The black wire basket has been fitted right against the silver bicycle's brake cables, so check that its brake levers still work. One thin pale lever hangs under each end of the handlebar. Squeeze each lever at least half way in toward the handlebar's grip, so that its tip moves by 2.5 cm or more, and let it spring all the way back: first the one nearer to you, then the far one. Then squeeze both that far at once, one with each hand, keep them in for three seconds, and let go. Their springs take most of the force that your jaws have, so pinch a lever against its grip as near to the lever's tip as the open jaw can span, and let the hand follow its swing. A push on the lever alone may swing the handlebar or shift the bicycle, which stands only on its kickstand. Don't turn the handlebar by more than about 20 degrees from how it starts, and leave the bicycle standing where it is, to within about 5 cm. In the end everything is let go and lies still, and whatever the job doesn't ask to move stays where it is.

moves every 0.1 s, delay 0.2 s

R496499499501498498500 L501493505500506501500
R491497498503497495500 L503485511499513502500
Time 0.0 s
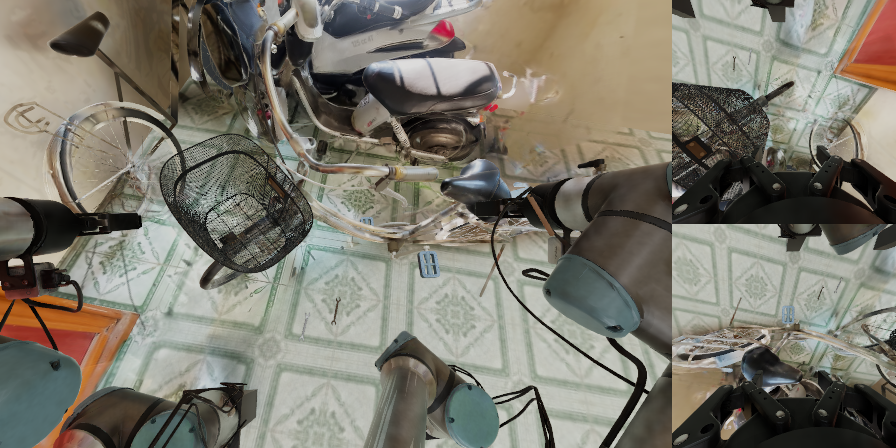C563 R584618318498588547400500496088 L399615308497587549400501491087

R483494496505494490500 L506471522500525504500
R476491495507491486500 L509460532500536505500
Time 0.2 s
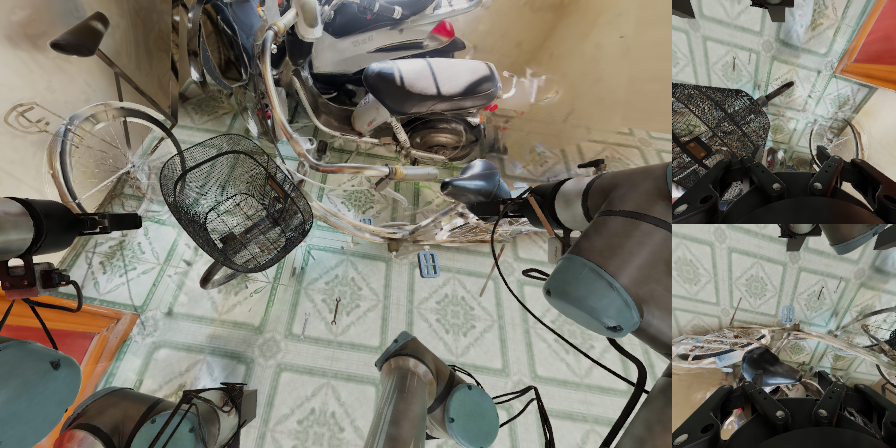C563 R584618318498588547400500496088 L399615308497587549400501492087

R469489492510489482500 L514450544502547507500
R464487490511487479500 L518444554504556508500
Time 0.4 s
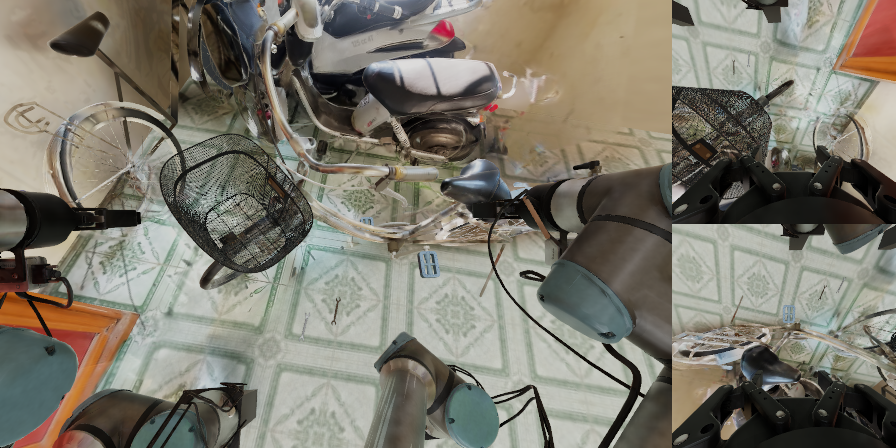C563 R582617317500587549400503494088 L400612310500587549400500501087

R461485488513485477500 L523442562508561509500
R459484487513484476500 L526442567511564509500
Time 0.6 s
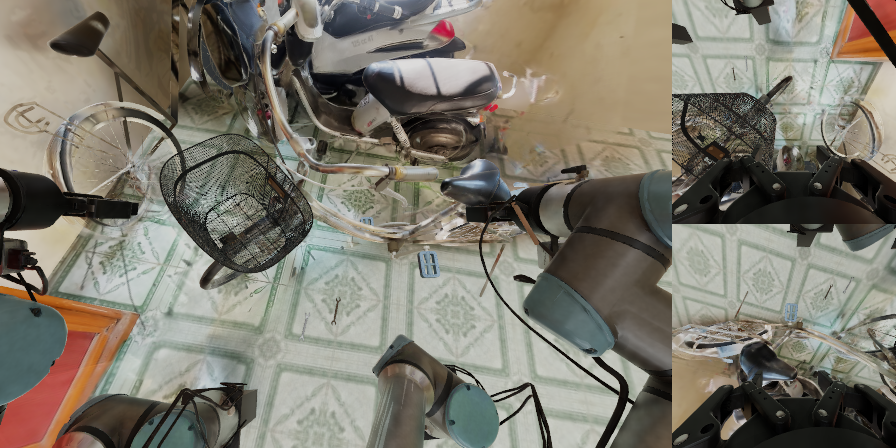C563 R579616317504586552401511490088 L401607315507587548402497519087

R458483486514484476500 L529445571515564508500
R457483486514484476500 L532448574518564508500
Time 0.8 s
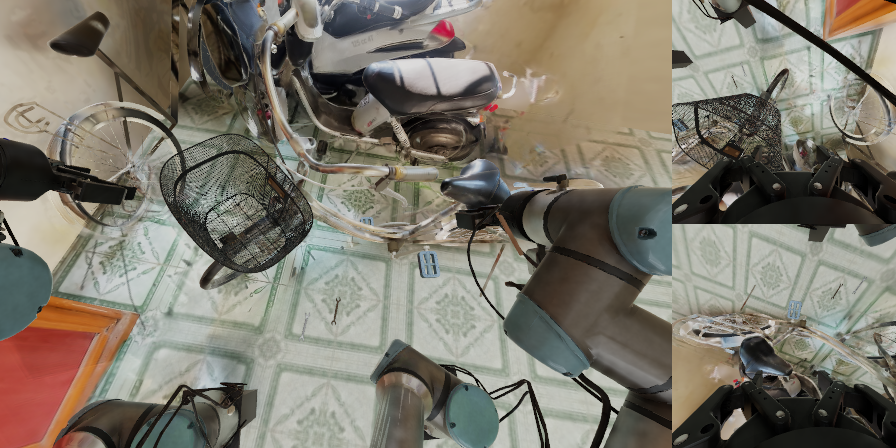C563 R574614315509582556403521485088 L404600322516587547410493543087

R457482485514484476500 L534452576522563508500
R456482485514484475500 L536455577524563507500
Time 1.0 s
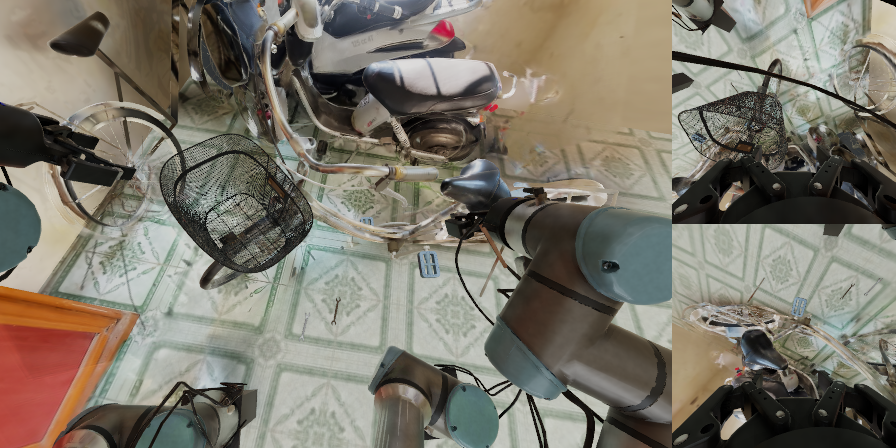C563 R569612314513578561407531480088 L408593330526585546425487565087

R456482485514484475500 L539460578528561507500
R456482485514484475500 L541463579531560506500
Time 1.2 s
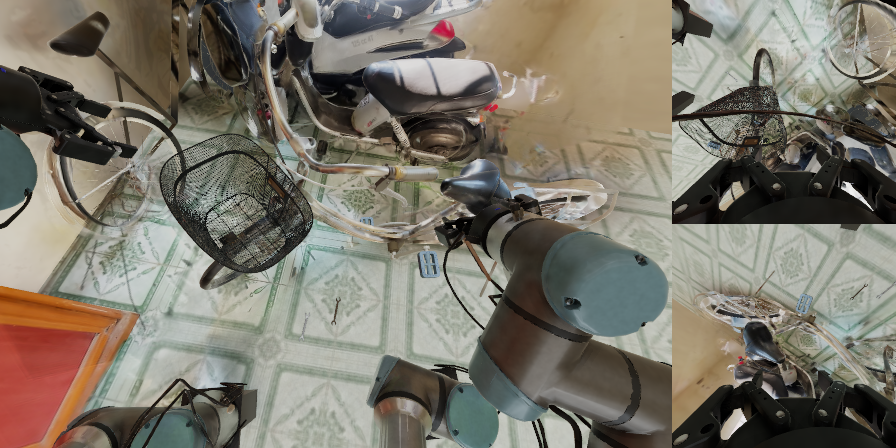C563 R564610312516573566413542475088 L412587339535582545445479581087

R456482485514484476500 L543468579534558506500
R456482486514484476500 L545471580537557505500
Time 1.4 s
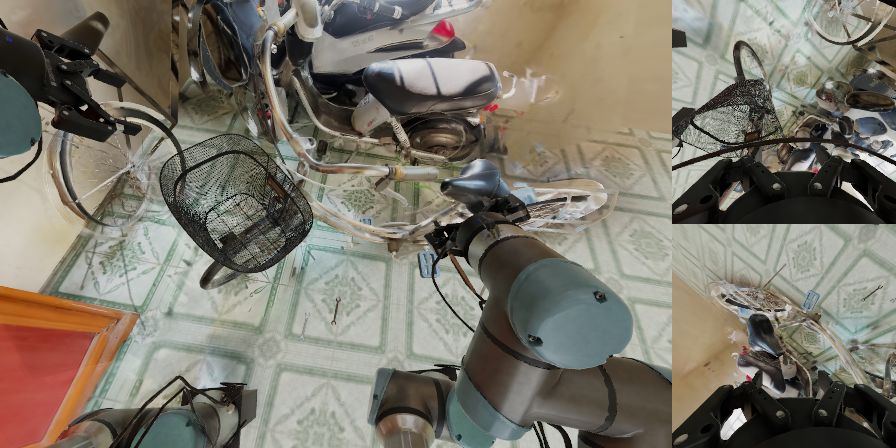C563 R558608311519567571420553472088 L417582348545578543468469590087

R455483487514484476500 L547476580540554504500
R455483487514484475500 L549479580543553504500
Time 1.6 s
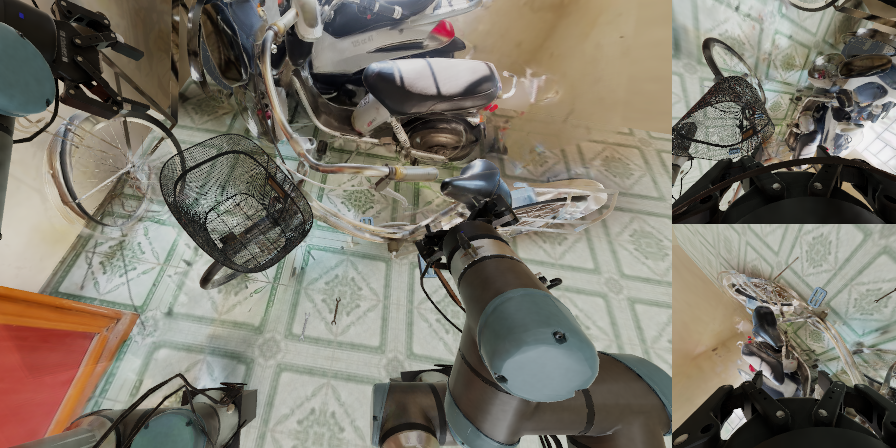C563 R553606309521561576427562470088 L422578358554574541492456590087

R454484489514483475500 L552484579546550503500
R453484490514483475500 L555489578548548502500
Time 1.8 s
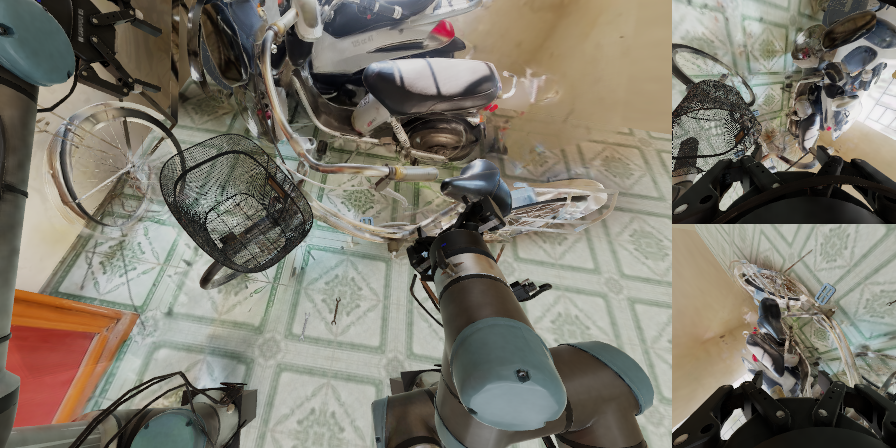C563 R548604307522554581436571470088 L427575367562568539512443581087

R455486495513484476500 L556497572548544501500
R457488500512485478500 L555503566547540500500
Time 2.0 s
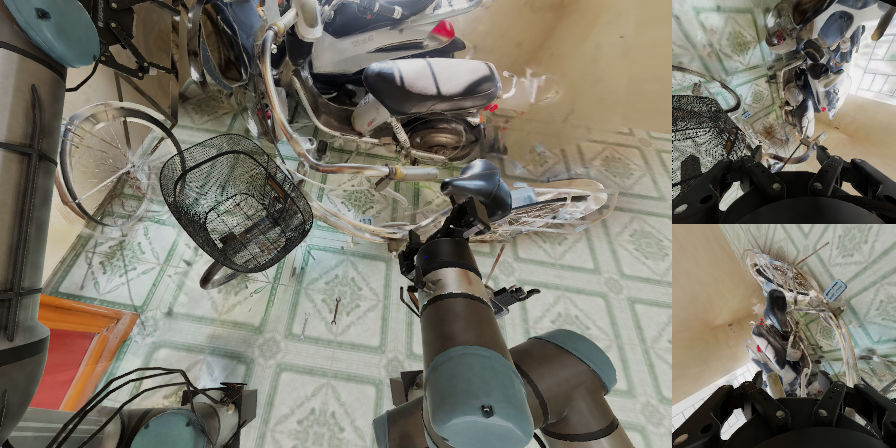C563 R543602306521547586446579470088 L433573377569562537529429565087

R466493506510488481500 L550510554543533500500
R474497512509489483500 L545514543538527499500
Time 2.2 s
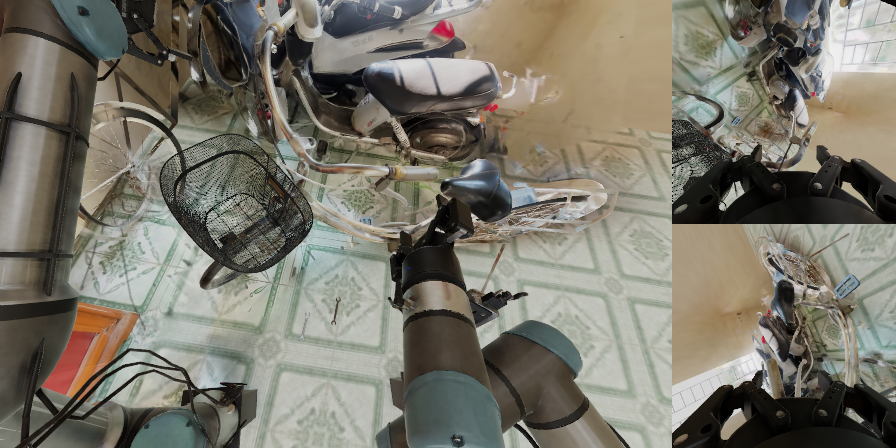C563 R537600305519540589457585471088 L440572386576555535539419543087

R484500513507492487500 L536515530530520499500
R491501513506494490500 L528515520523515499500
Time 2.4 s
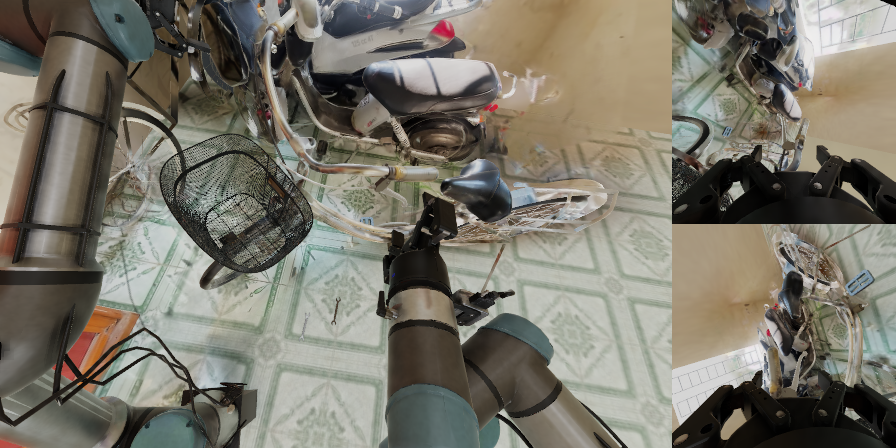C563 R533599306518535592466590473088 L446573393581548532544412521087

R495502510504496493500 L519512512515510500500
R498501507502497496500 L512509507509506500500
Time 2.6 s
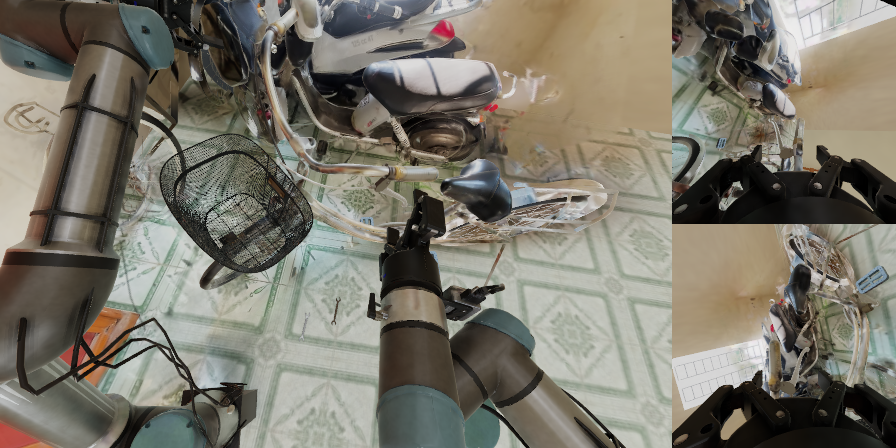C563 R530599308516531594473593475088 L451574397585543531544410504087

R499501504 L507505504505503500500
R500501502 L504503502
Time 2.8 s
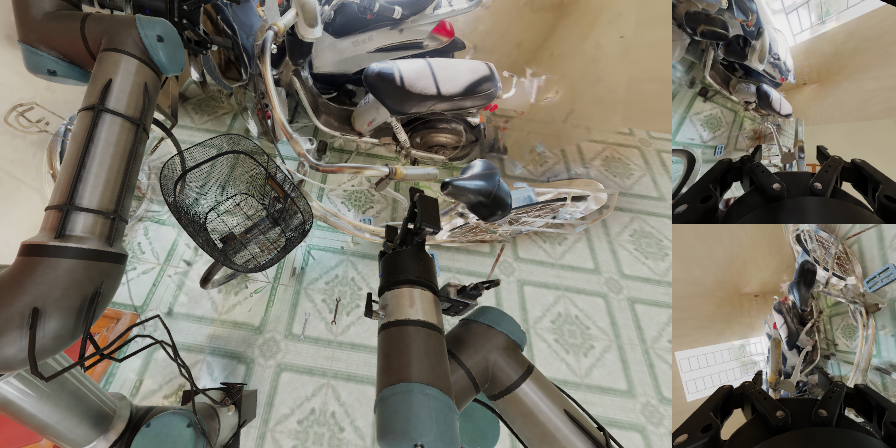C563 R530599309515528595476594476088 L454576399586541530544410496087

L502502501
L501501501
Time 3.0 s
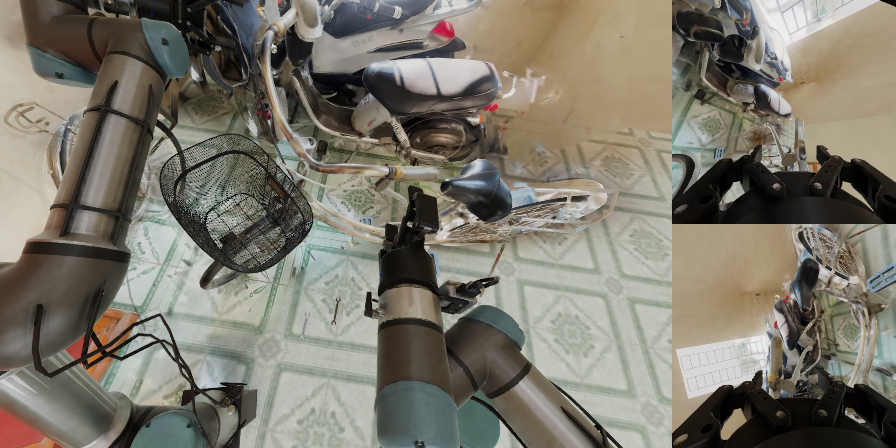C563 R530599309515528595477594476088 L455577399587540530544411493087

hold
hold
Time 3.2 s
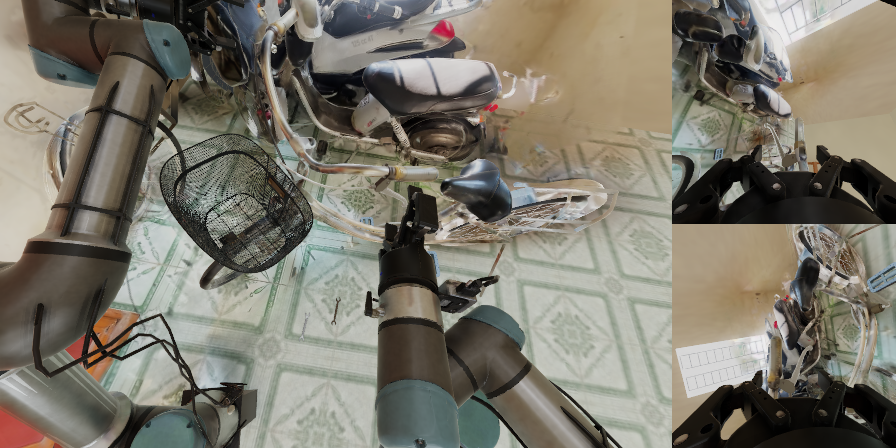C563 R530599310514528595478594476088 L455577399587540530544411492087

hold
hold
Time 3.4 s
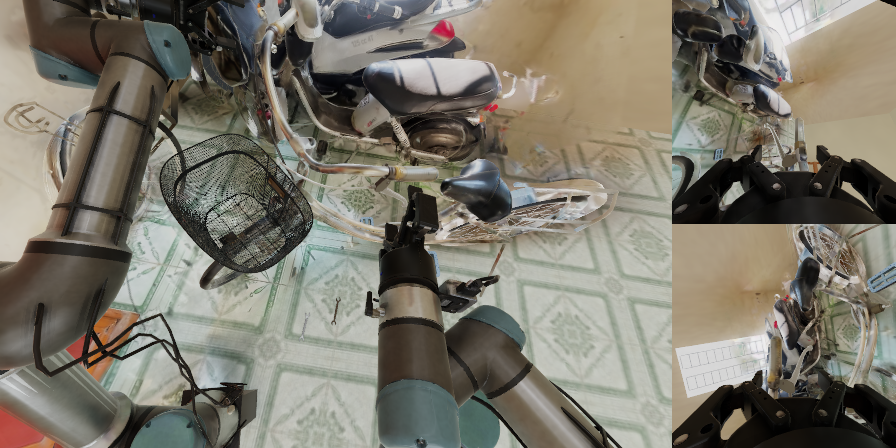C563 R530599310514528595478594476088 L455577399587540530544411492087

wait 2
R502501507 L511503502
R504501515500501500500 L522507505500501500500
R507503525 L534512509
R509506534 L542517512
R509508538 L543518513
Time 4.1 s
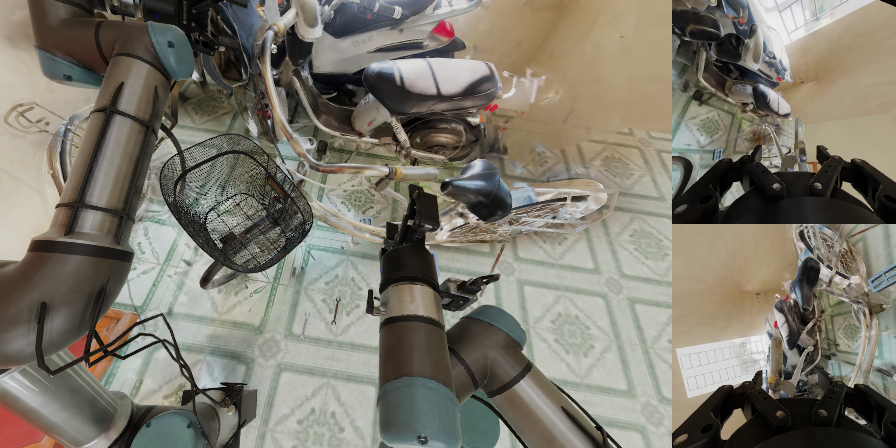C563 R530599311514528595478594476088 L457577400587540530544411491087

R509509539 L541519514
R508510536 L536517513
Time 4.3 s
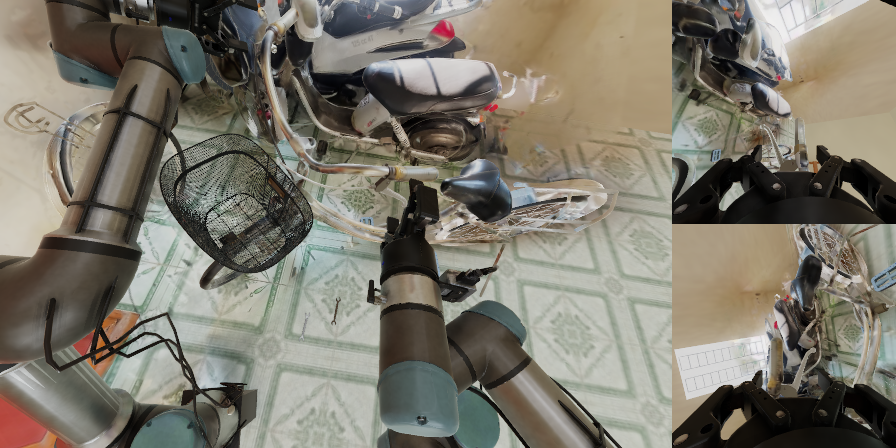C563 R531600315515528595478594476088 L462579401587540529544411491087

R508511533 L532516513
R508510527 L525514511
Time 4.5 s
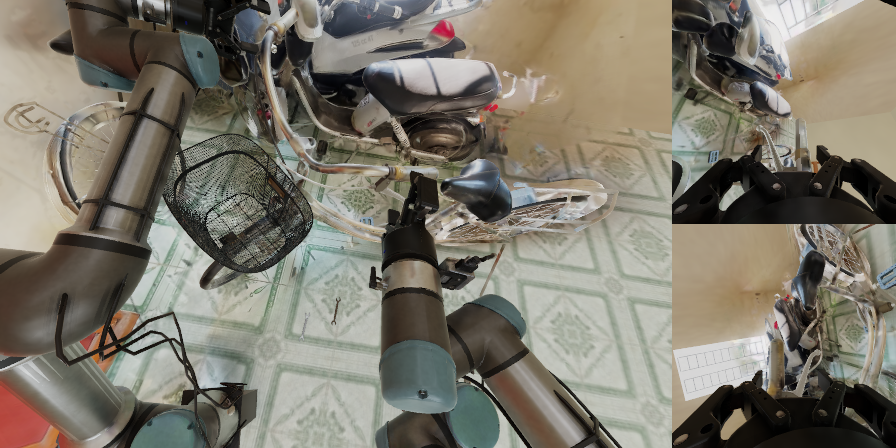C563 R532601319515528595477594476088 L467581403587540529544411491087

R508509522 L520511509
R507506516 L513507506
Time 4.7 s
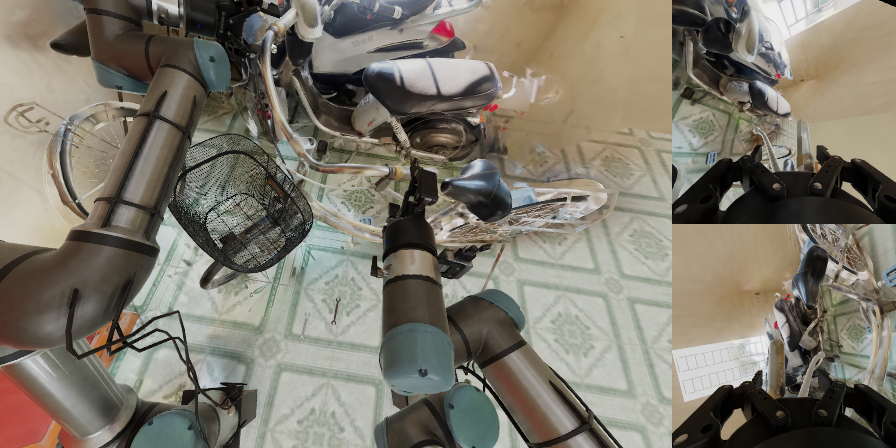C563 R533602323515527595477594476088 L471583404587540529544411491087

R506504511 L508504503
R504500505499501500488 L504502502
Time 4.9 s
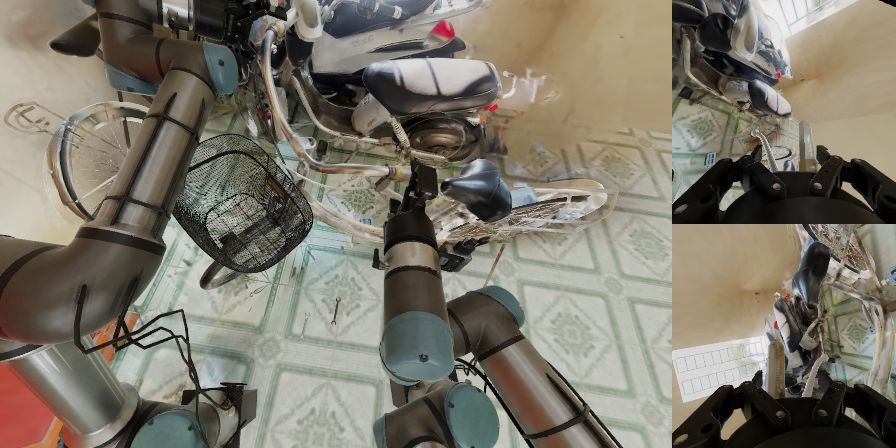C563 R534603326515527595477594476088 L474585405587540529544411491087

R503495501499501500488 L502501501
R503492499500501500478
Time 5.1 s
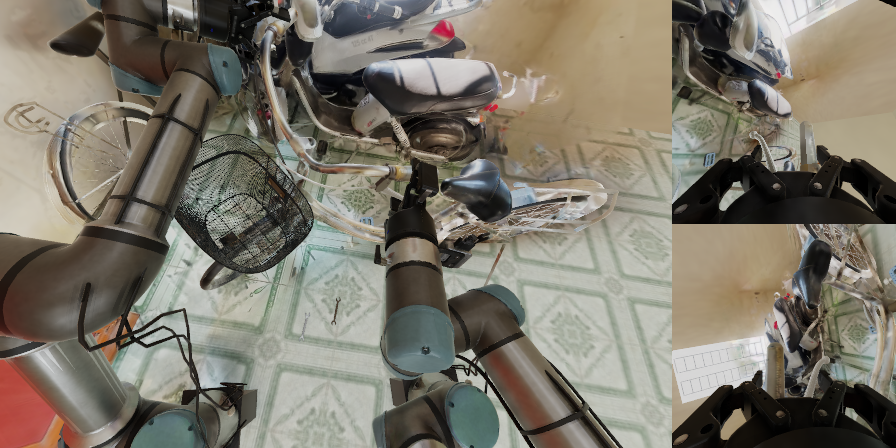C563 R535603327515528595477594476088 L475585406587540529544411491087

R503489499500501500478
R502488499501500500460
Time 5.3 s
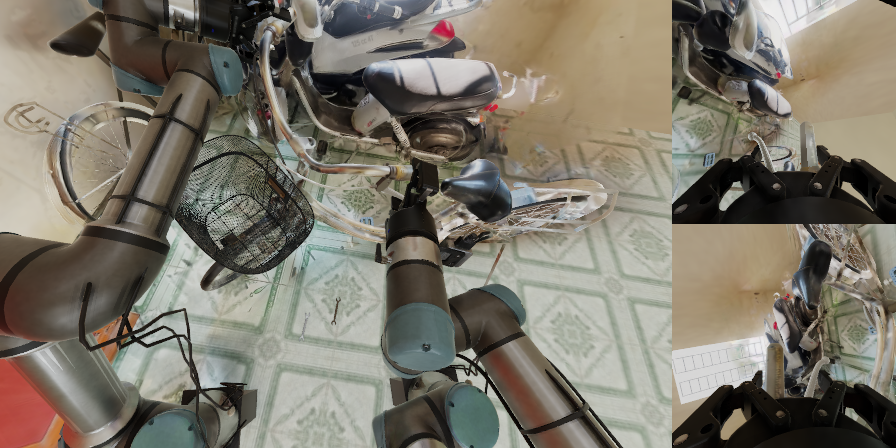C563 R535604328515528595478594476083 L475585406587540529544411491087

R502488499501500500460
R501492500500500500460
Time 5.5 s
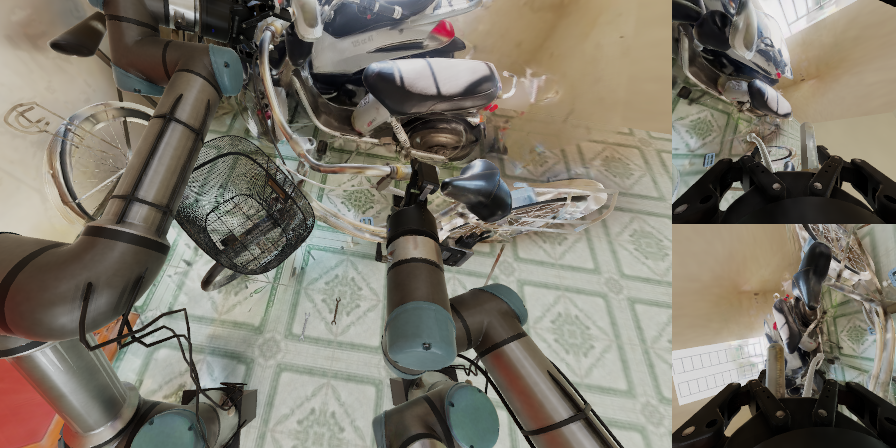C563 R536603327516528595477594475072 L475585406587540529544411491087

R501493500501500500460
R500497500500500500460
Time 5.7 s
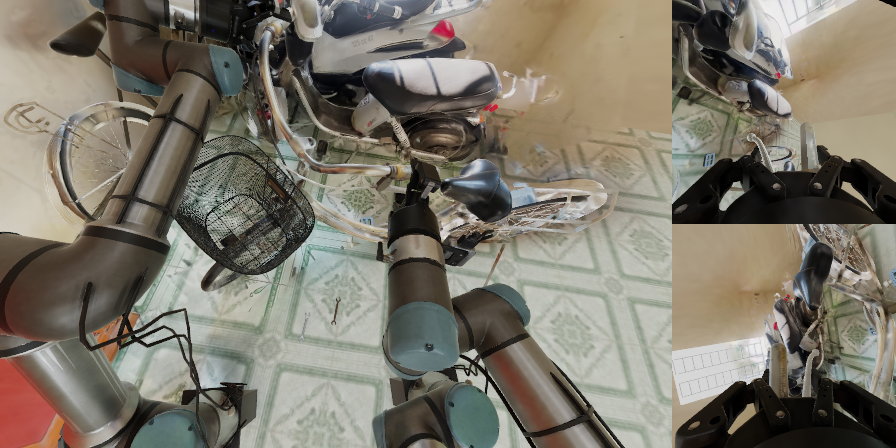C563 R536602327516528595477594476063 L475585406587540529544411491087

R500497500500500500460
R500497500500500500460
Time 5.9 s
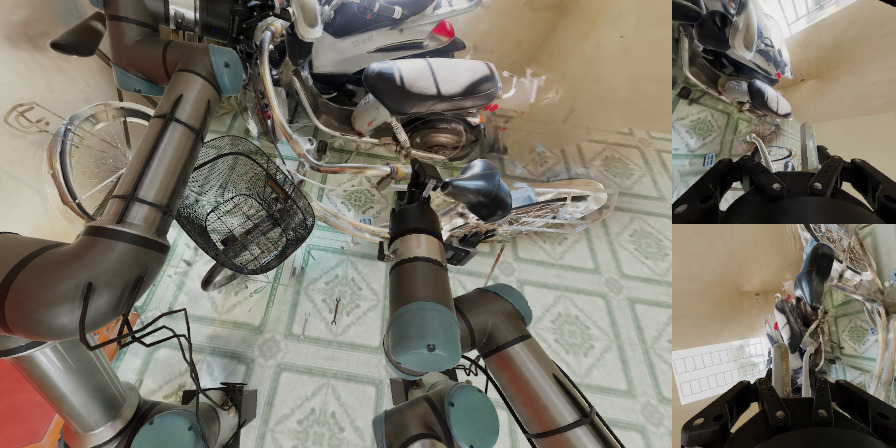C563 R536601327516528595478594476059 L475585406587540529544411491087

R500497500
R500497500
